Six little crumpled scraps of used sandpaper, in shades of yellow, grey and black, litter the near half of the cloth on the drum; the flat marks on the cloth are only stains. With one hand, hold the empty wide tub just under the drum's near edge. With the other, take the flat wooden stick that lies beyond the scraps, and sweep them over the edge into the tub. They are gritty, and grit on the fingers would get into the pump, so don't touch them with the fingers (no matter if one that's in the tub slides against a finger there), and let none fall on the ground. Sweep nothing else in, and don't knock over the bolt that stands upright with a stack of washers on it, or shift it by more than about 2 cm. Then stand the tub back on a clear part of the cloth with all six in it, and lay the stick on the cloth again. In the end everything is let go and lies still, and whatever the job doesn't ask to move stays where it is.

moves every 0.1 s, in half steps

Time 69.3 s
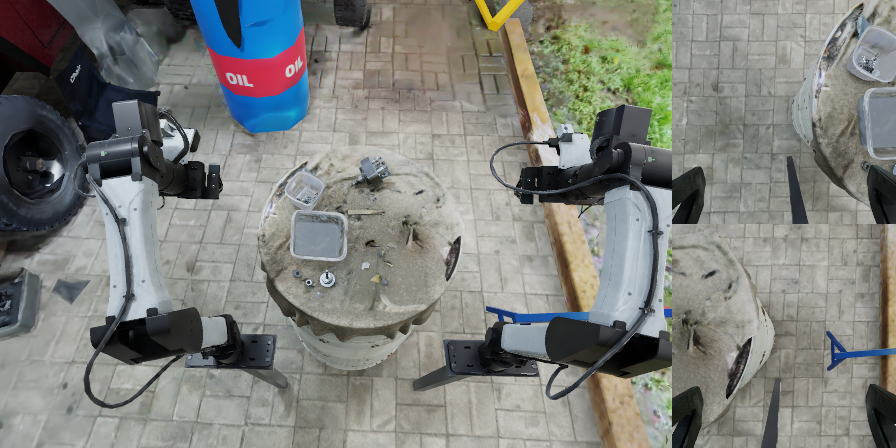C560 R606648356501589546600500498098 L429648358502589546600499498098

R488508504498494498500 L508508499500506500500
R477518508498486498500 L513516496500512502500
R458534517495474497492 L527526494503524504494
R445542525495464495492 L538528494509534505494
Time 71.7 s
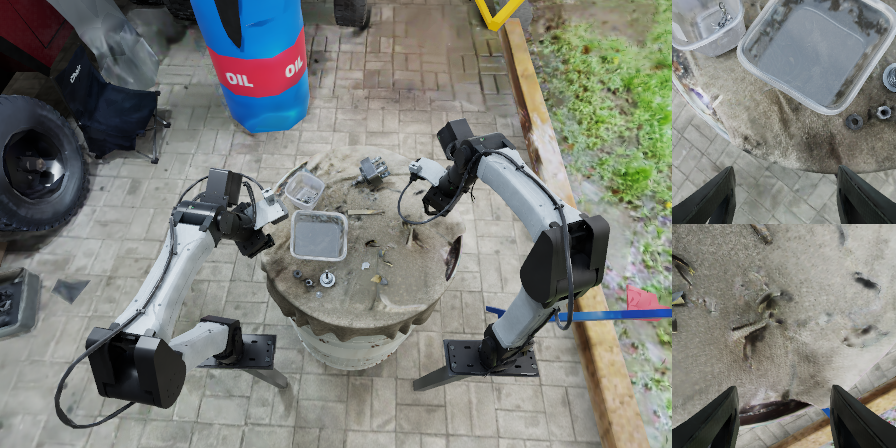C560 R561688373484598512557499582054 L460685349531589535555513417060

R430520534502458502494 L551538492506544501494
R436518533501462504500 L547534490504538499500
R436526531500462502494 L545536489504538501494
R434528533500460502494 L547538490506540499494
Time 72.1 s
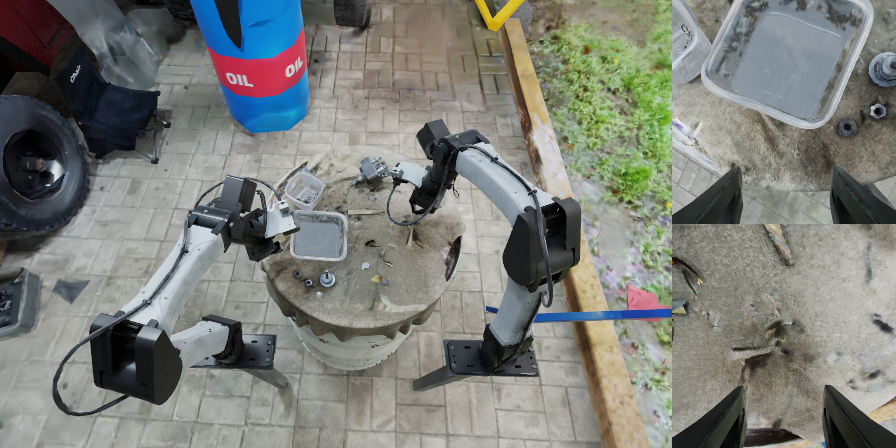C560 R553694377484599507541500591046 L466692348535589530538516409052

R436526531501462504500 L545536489504538499500
R438536530501462504500 L544536487502538500494
R438542532501462504500 L545534489504538499494
R436546533501462504500 L545534489504538499500
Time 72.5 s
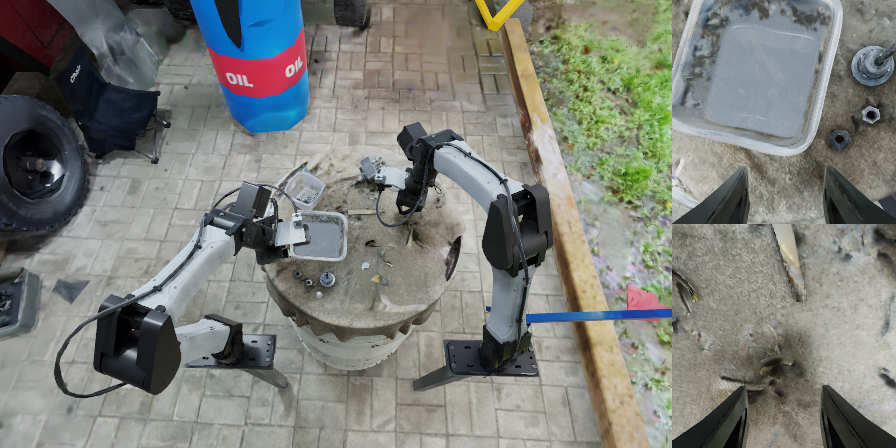C560 R545703380485599501525503597044 L471698346538589525520518404046

R448532527503470504500 L535524490502530500500
R455524523505476505500 L531518491502526498494
R460518527507480507500 L529516493504522497494
R461520524505482507500 L529518493502522498500
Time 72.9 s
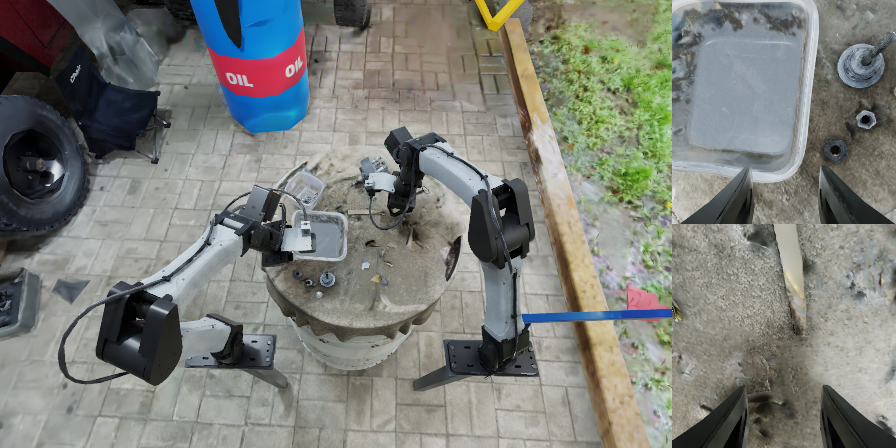C560 R541709383486599499514503599044 L475702345539590521509519402041

R465522520503482506500 L527516492499520496500
R468516517503484506500 L523512494501516496500
R469508519503486508500 L521508495501514496500
R470504517505488507500 L521506495501514496500
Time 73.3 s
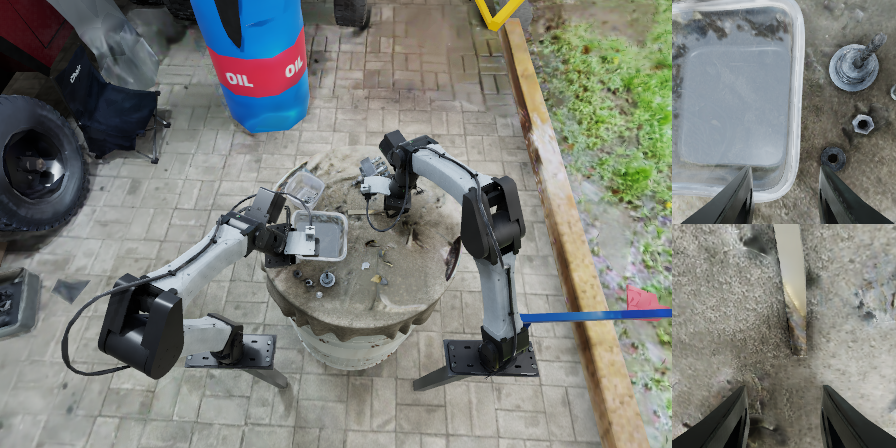C560 R539713384486599498508504600044 L477704344539590519503519402041

R470506517505490507500 L520508497501512496500
R470506515503490506500 L520508497501512496500
R472508515503490506500 L519508495499512496500
R476504512503492506500 L517504495499510496500
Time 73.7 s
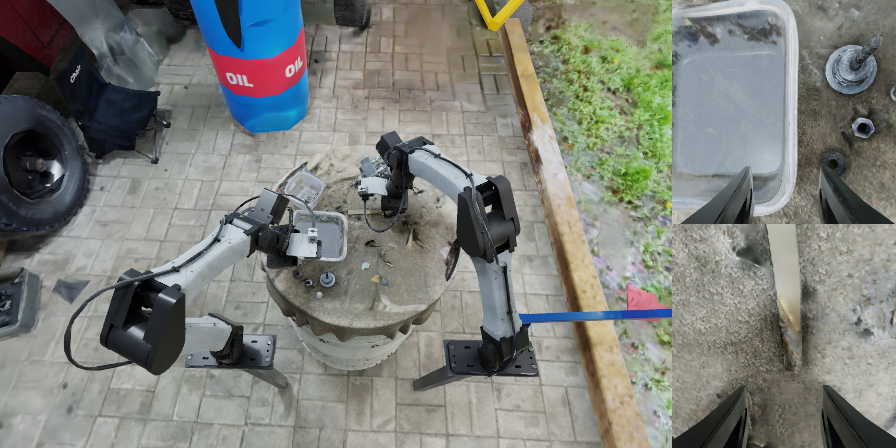C560 R537716385486599498506503600044 L478706344539590517499519402041

R479498509503492506500 L515502495499508494500
R480494511503494506500 L514498498501506494500
R480494511503494508500 L514498498501506494500
R481494509503496506500 L512498498499506494500
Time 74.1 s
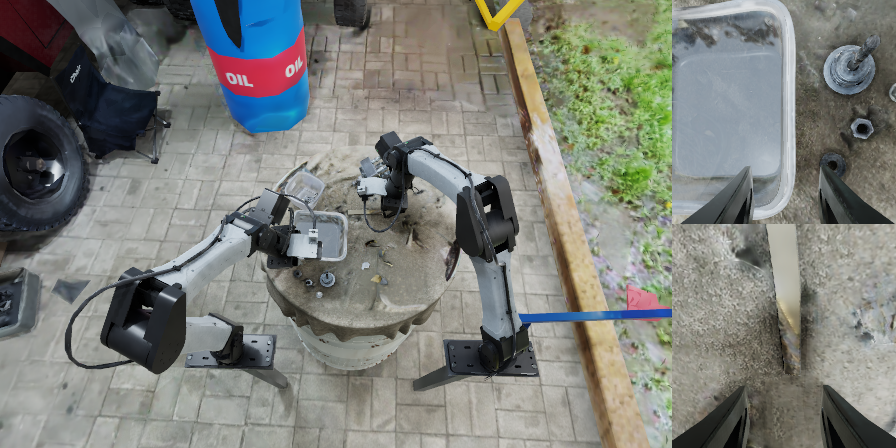C560 R537716386486599498504503600044 L478706344540590517498520402041

R481494507503496506500 L512498498499506494500
R483496507501496506500 L510498498499504496500
R488498504 L508498501
R494500503 L506498499
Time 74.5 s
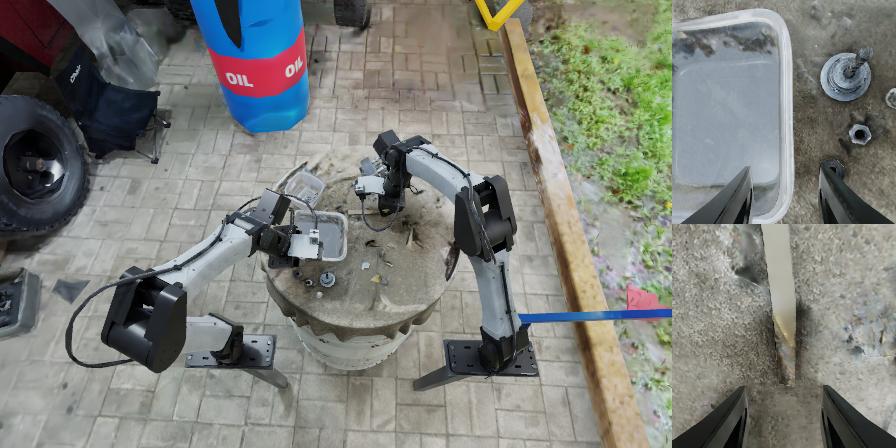C560 R534715386484599498502502600044 L479706344542589516496519402041

hold
hold
hold
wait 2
R500510500500498498500 L507512503
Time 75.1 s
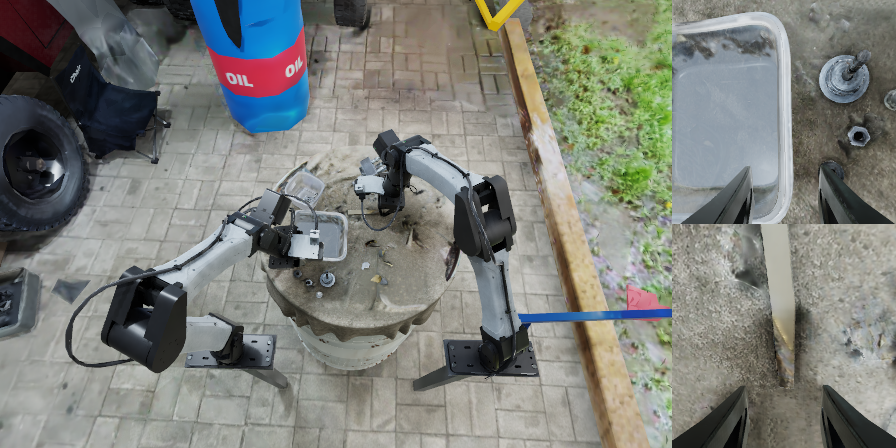C560 R534715387483599498502502600044 L480706344542589516495520402041

R500518500 L511522504
R498524500502496498500 L512530502
R498524498 L506532497
R501522494500496498500 L504526497
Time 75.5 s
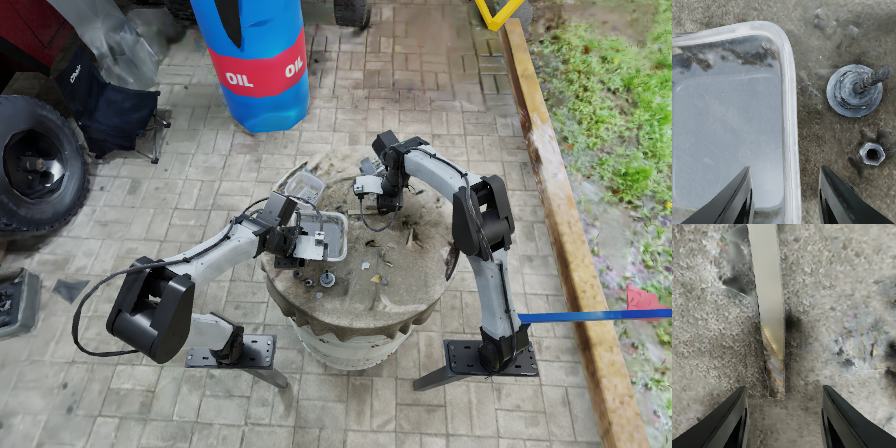C560 R533717388482598500501500600044 L483709345543589516494521402041

R504526487495496497500 L502524498
R506530485495496495500 L502522498498496502500
R506532485495496495500 L500524498
R506530485495496497500 L500524498
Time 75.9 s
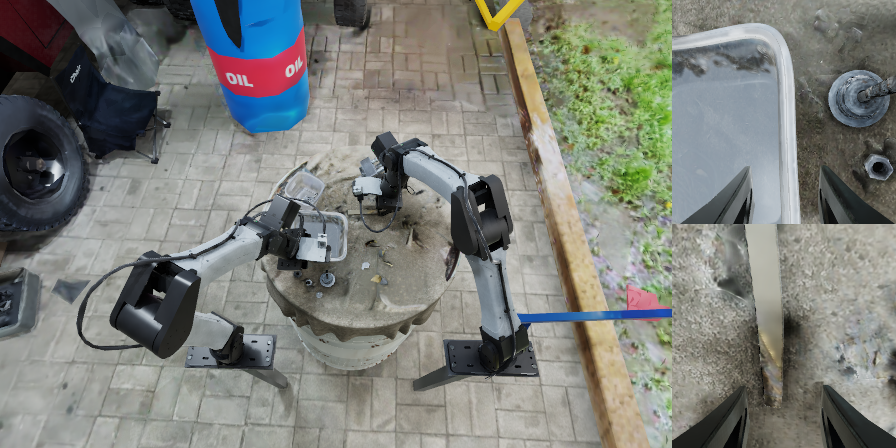C560 R532718389482598500499500600044 L485712345544588516493521403041

R506526485495496497500 L496518499496496503500
R507522483495498495500 L494512499497494505500
R508520485495498497500 L492508499499494504500
R506518485495498497500 L492506499498494502500
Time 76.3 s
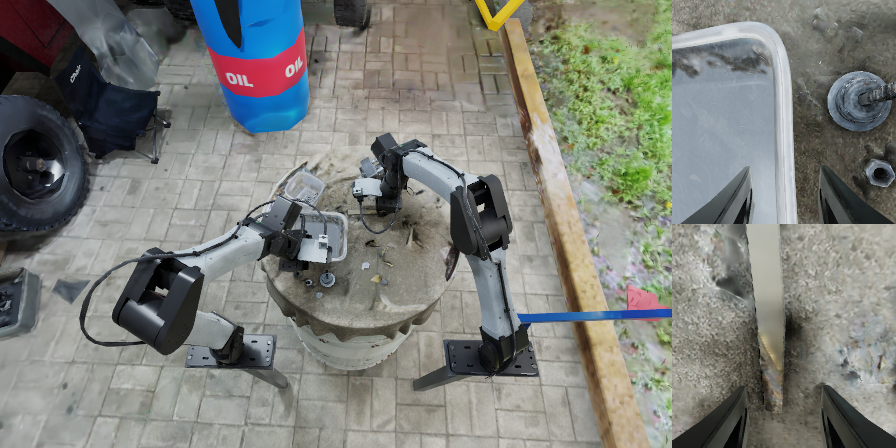C560 R532719389482598500498500600044 L485713345544588516494520402041

R506518485495500497500 L492506501
R506516485495500497500 L492506501
R504512487 L492504501
R504510489 L494504501
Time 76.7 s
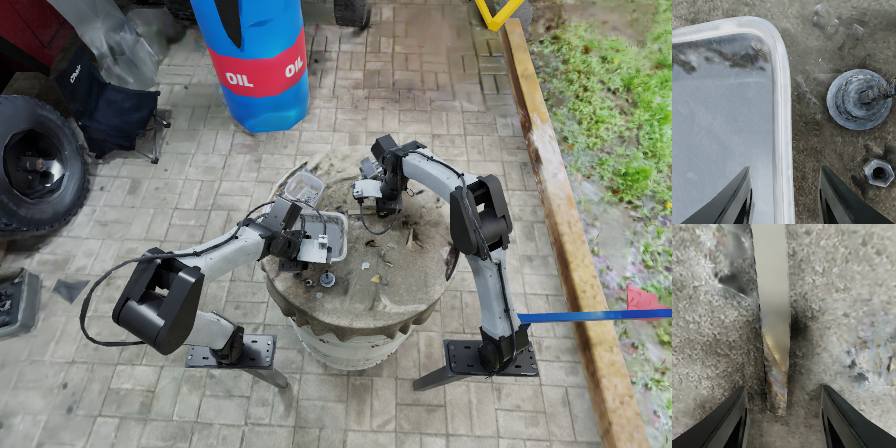C560 R533720388483598499498500600044 L484713344543589516495520402041

R504510489 L496502501
R504510489
R504510489
R504510489
